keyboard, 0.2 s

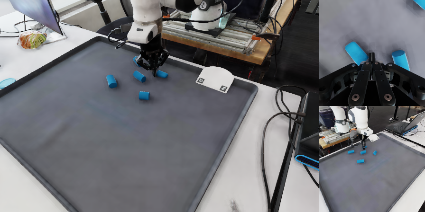R -49 451 616, 1 100 1, -93 1 -37, 0. Camera 474, -5 72 70, 100 6 0

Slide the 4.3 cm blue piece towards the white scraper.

> x1
